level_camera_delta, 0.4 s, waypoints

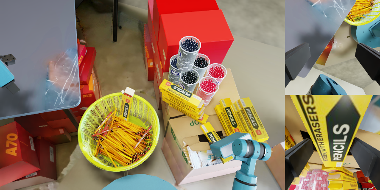R 337 993 317, -17 90 40, -91 1 -42, 59. L -411 584 376, -2 100 0, 69 1 -72, 72. Camera 1507, 0 87 49, 100 0 0

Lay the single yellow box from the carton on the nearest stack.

R501502499500499500491
